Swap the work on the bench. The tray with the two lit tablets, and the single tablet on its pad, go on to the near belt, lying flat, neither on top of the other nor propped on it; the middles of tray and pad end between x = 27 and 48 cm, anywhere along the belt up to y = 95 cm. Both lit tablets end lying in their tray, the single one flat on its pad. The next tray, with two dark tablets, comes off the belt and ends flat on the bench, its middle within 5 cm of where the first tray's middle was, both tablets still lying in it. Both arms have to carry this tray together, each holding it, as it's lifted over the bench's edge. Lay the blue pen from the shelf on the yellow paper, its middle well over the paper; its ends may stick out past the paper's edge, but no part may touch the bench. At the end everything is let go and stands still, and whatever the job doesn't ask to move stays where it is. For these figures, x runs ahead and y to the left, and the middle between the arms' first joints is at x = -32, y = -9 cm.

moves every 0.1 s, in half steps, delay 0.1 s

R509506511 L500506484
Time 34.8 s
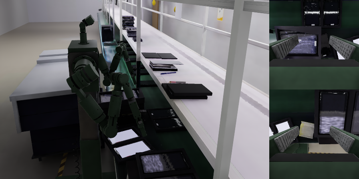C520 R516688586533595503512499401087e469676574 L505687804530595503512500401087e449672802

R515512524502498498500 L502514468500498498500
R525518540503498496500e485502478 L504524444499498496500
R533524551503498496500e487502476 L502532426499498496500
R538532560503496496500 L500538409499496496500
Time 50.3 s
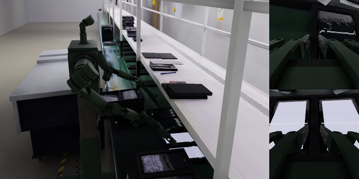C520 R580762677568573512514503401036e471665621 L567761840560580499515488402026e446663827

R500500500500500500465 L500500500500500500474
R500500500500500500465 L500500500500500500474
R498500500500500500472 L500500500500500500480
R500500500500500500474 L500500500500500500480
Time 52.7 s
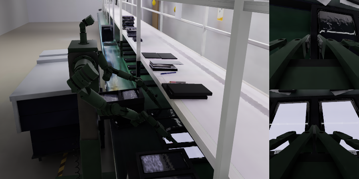C520 R580761678568572511514503401000e471665621 L567761840560580499515488402021e446663827

hold
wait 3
R500500500500500500540
R500500500500500500540
R500500500500500500539
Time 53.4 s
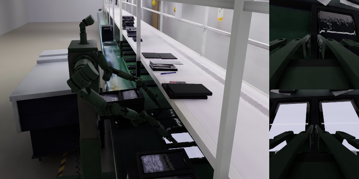C520 R580761678568572512514503401016e471665621 L567761840560580499515488402021e446663827

R500500500500500500519
R500500500500500500506
hold
hold
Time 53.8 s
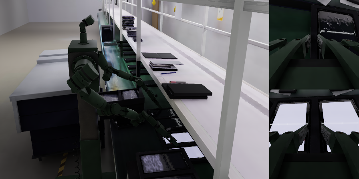C520 R580761678568572511514503401043e471665622 L567761840560580499515488402021e446663827

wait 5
R500504498
R500510498
R502506498500500500494
R502500500500500500494
R500500500500500500495
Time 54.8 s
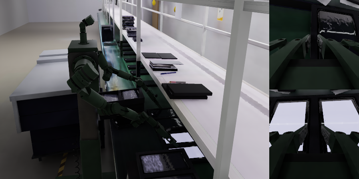C520 R580762677568572511514503401040e471664622 L567761840560580499515488402021e446663827

hold
hold
hold
R500500500500500500488
R500500500500500500488
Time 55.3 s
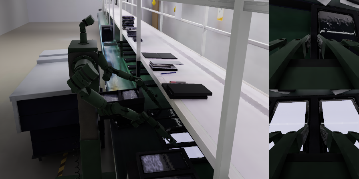C520 R580762677568572511514503401033e471664622 L567761840560580499515488402021e446663827

R500500500500500500492
R496496499500500500495
R496494499500500500495
R500498500500500500495
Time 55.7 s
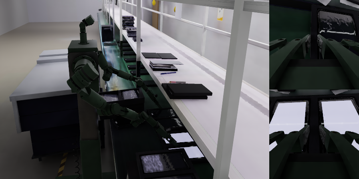C520 R580762677568573511513503401031e471665621 L567761840560580499515488402021e446663827

R502500502500500500505
hold
hold
hold
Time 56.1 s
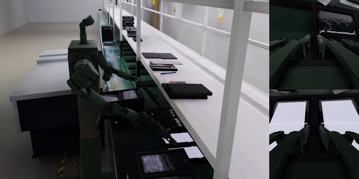C520 R580762677568573511513503401031e471665621 L567761840560580499515488402021e446663827

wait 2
R501494490500500500490 L502496488
R503488480 L503490476
R502494468 L505494464
R503500462 L508498457
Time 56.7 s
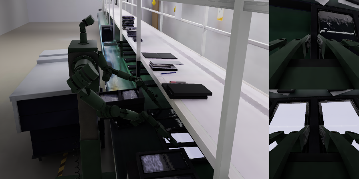C520 R580760673568573511514503401030e469669616 L567760836559581500515488402021e445665825

R505502448 L510500443
R507502436 L511500433
R506504426 L512500427
R507502420 L512500425
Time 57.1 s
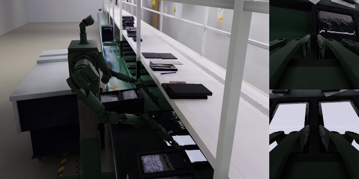C520 R582760660568573511514503401030e467674605 L569760822559581500515489402021e445668818

R507502416 L513500423
R509502418 L515498423
R509502420 L515498423
R507502420 L513498423
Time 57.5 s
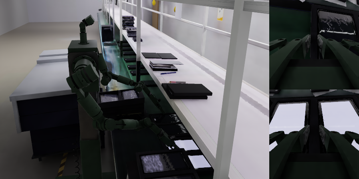C520 R584760643568573511513503401030e464678592 L572760806559581500515489402021e447671809

R507502418 L513498423
R509502418 L513500423
R509502422 L514498425
R508500424 L514498427
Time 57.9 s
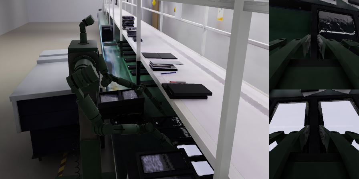C520 R585760628568573511514503401030e463679582 L574761792559581500515488402021e449673800

R507500436 L510496439
R505500448 L509496449
R503500464 L509498463
R502502474 L506498473
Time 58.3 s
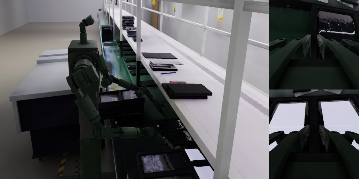C520 R587760614568573511513503401030e462678573 L576761779559581500515488402021e451673792

R502502486 L504498486
R501500494 L503498496
hold
hold
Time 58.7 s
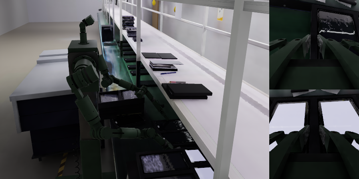C520 R587760613568573511514503401030e462678572 L576761777559581499515488402021e452672791

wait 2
R500504500
R500508500
R500504500500500500514
R500500500500500500514
R500500500500500500511
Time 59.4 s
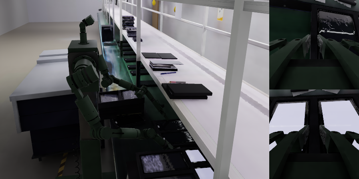C520 R587760613568572511513503401039e462678572 L576761777559581499515488402021e452672791

R500504498
R498502500
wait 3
R500502500500500500495
R500500500500500500495
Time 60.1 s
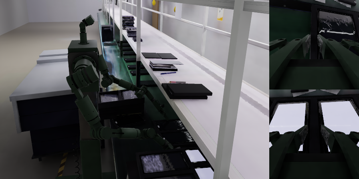C520 R587760613568572511514502401041e462678572 L576760777559580499515488402021e452672791

R498500500500500500484
R500500502500500500488
R500500500500500500494
R500500502500500500495
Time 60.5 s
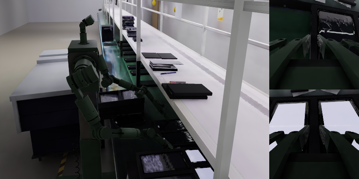C520 R587760613568572511514502401031e461678572 L576760777559580499515488402021e452672791

R500498500500500500495
R500500500500500500505
R500500500
R504502503
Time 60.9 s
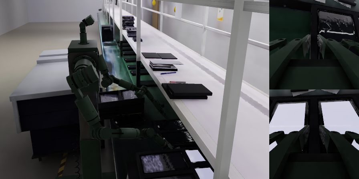C520 R586760612568573511514502401031e461678571 L576760777559580499515488402021e452672791

R506502503
hold
R500498500
hold
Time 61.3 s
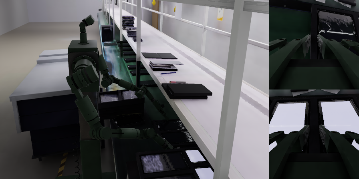C520 R586760612568573511514502401031e462678572 L576760777559580499515488402021e452672791

R506494503502502500490
R512492504
R518494502
R518496502500502498490
R510496503
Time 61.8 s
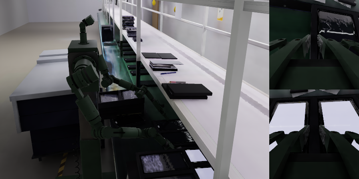C520 R589760613568573511512503401030e463678572 L576760777559580499515488402021e452672791

R504498503
hold
hold
hold
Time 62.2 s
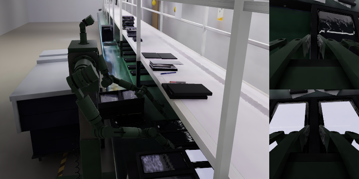C520 R589760613568572510512503401030e463678574 L576760777559580499515488402021e452672791

hold
R502502500
R500506500501500496490
R500508500499500494490
R498512500
R498506502500500498514
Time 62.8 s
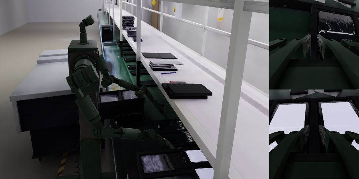C520 R590761613570570510512502401030e462678574 L576760777559580499515488402021e452672791

R498502500500500498514
R498502500500500500512
hold
R498484500
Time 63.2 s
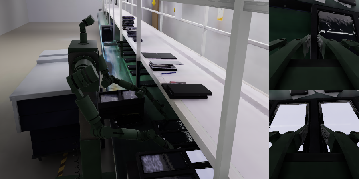C520 R590761613571570510512503401042e462679574 L576760777559580499515488402021e452672791

R500466500
R498460512
R496456526502500500500
R498474546506500503500
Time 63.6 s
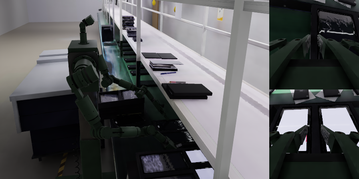C520 R590752616571570511512503401042e462678575 L576760777559580499515488402021e452672791

R498494562506498503500
R495498580506498503500
R496500590506500503500
R495500594508500503500
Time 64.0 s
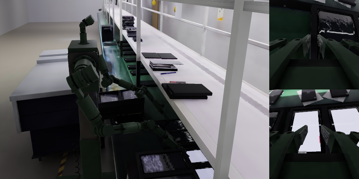C520 R589751630569571514512507401042e464678581 L576760777559580499515488402021e452672791

R495502596507498505500
R495502596507498505500
R495498594508500503500
R495500594508500503500
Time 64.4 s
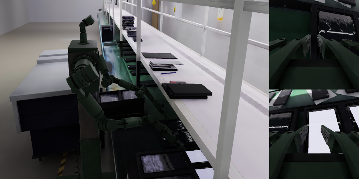C520 R588752651567572518513513402042e468676594 L576760777559580499515488402021e452672791

R495500596508498503500
R496500586506498503500
R495500578506500503500
R496500556
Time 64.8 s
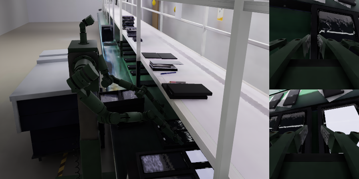C520 R587752671565572523513519403042e471672606 L576760777559580499515488402021e452672791

R497500536502498502500
R500500518
hold
hold
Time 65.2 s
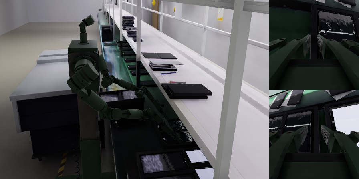C520 R587752678564573524513520403042e473669611 L576760777559580499515488402021e452672791

hold
R496516497
R494528497
R495536495500500500496
R497542495
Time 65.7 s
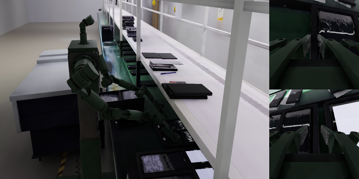C520 R586757677565572524514521403041e474668613 L576760777559580499515488402021e452672791

R498534498
R500522500
R500510500500500500491
R500502498500500500491
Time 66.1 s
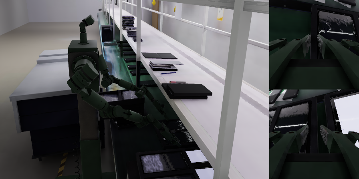C520 R586762677565572524514521403035e474666615 L576760777559580499515488402021e452672791

R500500498500500500494
R498500500
hold
hold
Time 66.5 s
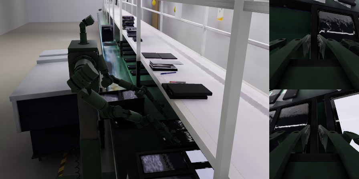C520 R586762677565572524514521403026e474666615 L576760777559580499515488402021e452672791

R500502500500500500474
R500500500500500500474
R500498498500500500479
R500498498500500500480
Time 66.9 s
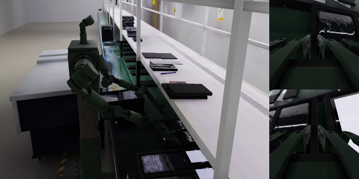C520 R586762677565572524514521403022e474666615 L577760777560580499515488402021e452672791

R500500500500500500480
hold
hold
hold
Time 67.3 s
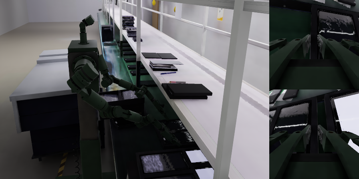C520 R586762677565572525514521403022e474667614 L577760777559580499515488402021e452673791

hold
R500486500 L500486500
R498472500 L500474500498502500490
R495460495 L496464497
R493452493 L493456495
R480462483 L478466483
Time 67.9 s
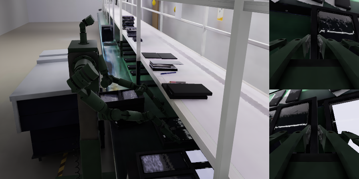C520 R585753676564572524514520403022e470671609 L576752776560580498515487402021e449674792

R467474473 L467478473
R457488464 L456490466
R451496459 L451498461
R440500449 L438502451500500498490
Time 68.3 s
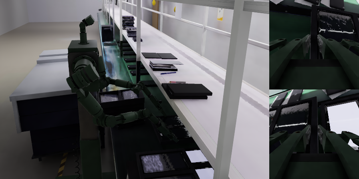C520 R577749670565572525514520403022e463677601 L569748770560580498515487402021e442678790

R431500442502502498490 L429500444
R421502441 L419502443
R417504444 L417504446
R414504450 L412506452
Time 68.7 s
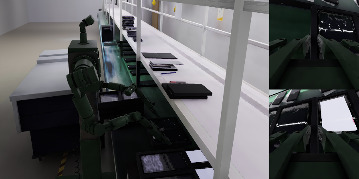C520 R562749659565571525514521403022e447683589 L553748759561579498514487402021e428683785

R411506456500500500490 L409506457500500500490
R408508463 L406508465
R406510467 L403510471500502500490
R403510473500502498490 L402510477
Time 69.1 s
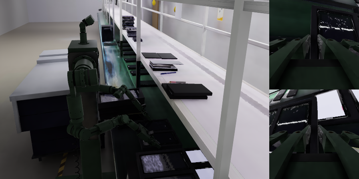C520 R540749649566571525514521403022e426683578 L531749749562579498514486402021e408686780

R400510476 L400510480
R400512476 L400512480502500500490
R402512477 L400512480
R402512477 L400512480
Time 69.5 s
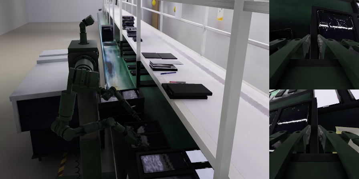C520 R522751645567570525514521403022e408678573 L513750745562578498514487402021e391684780

R402510477 L402512481500500500490
R412510478500500500490 L411510484
R424510482 L419510485
R438512483 L435512487
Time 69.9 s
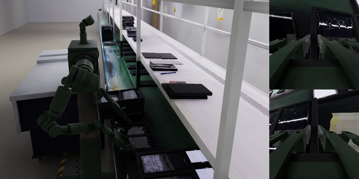C520 R500752641567570525514522403022e391669568 L492752740563578498514486402021e372678780

R450514485 L447514491502502500490
R465526489 L464526495
R479536493 L478536499
R492530497 L490530501
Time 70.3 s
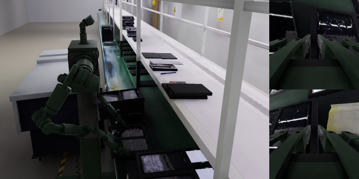C520 R492758639567570525514522403022e386666567 L484757739563578498514486402021e366675780

R500524498 L498524502
R501512496 L500512502
hold
hold
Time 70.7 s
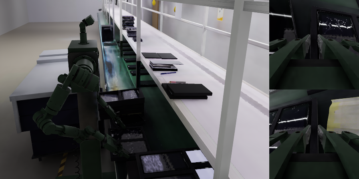C520 R492761639567570525514522403022e387666567 L483760738563578498514486402021e366675781

hold
R502504498 L500506502
R502508498 L500510502
R500504498498500498515 L500504502500500498514
R500502498500502498515 L500500502500500500513
